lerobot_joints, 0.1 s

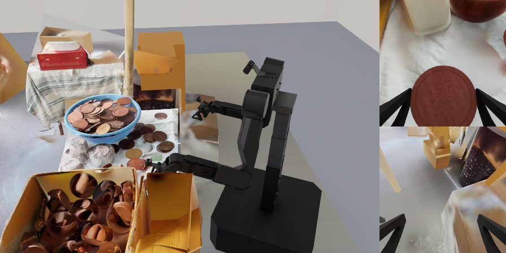R joints -5 9 -1 -85 0 -1 34, 603 -285 -116, 83 -12 -54, -4 -99 15, 99. L joints 1 -37 26 92 33 5 -65, 504 575 15, 62 29 -73, 43 -90 0, 87. Torso joints 140. Base. Camera -150 1713 1229, 31 -77 -56, -93 -37 0
{"right_j1.pos": -5.2, "right_j2.pos": 8.8, "right_j3.pos": -0.8, "right_j4.pos": -85.3, "right_j5.pos": -0.2, "right_j6.pos": -0.8, "right_j7.pos": 34.1, "right_grip.pos": 99, "left_j1.pos": 1.1, "left_j2.pos": -37.0, "left_j3.pos": 25.9, "left_j4.pos": 92.4, "left_j5.pos": 32.6, "left_j6.pos": 5.5, "left_j7.pos": -65.4, "left_grip.pos": 87, "t1.pos": 140.0, "forward.pos": 0.0, "left.pos": 0.0, "turn_left.pos": 0.0}

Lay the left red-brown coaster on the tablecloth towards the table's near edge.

{"right_j1.pos": -5.2, "right_j2.pos": 8.8, "right_j3.pos": -0.8, "right_j4.pos": -85.3, "right_j5.pos": -0.2, "right_j6.pos": -0.8, "right_j7.pos": 34.1, "right_grip.pos": 99, "left_j1.pos": 1.1, "left_j2.pos": -37.1, "left_j3.pos": 25.9, "left_j4.pos": 97.3, "left_j5.pos": 32.2, "left_j6.pos": 8.1, "left_j7.pos": -69.6, "left_grip.pos": 77, "t1.pos": 140.0, "forward.pos": 0.0, "left.pos": 0.0, "turn_left.pos": 0.0}
